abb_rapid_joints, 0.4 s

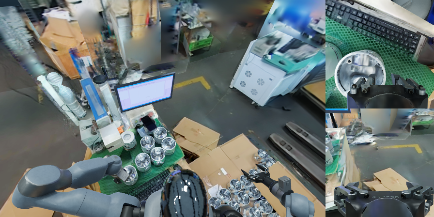R joints -128 51 108 122 50 -35 -51, 299 -451 255, 75 30 -59, 37 -93 -1, 103. L joints 69 35 -6 -136 -11 6 41, 217 338 91, 0 0 -100, -85 52 0, 35. Camera -58 54 1234, 63 4 -78, 6 -100 0
T_ROB_R: MoveAbsJ [-128.4,51.4,107.9,122.3,50.4,-34.5,-50.6], vmax, fine, tool0;
T_ROB_R: g_MoveTo 103.2;
T_ROB_L: MoveAbsJ [68.9,35.5,-5.8,-136.3,-10.7,6.3,41.0], vmax, fine, tool0;
T_ROB_L: g_MoveTo 34.6;

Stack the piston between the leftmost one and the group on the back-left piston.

T_ROB_L: MoveAbsJ [71.3,34.0,-6.6,-135.7,-9.4,7.6,40.5], vmax, fine, tool0;
T_ROB_L: g_MoveTo 33.9;
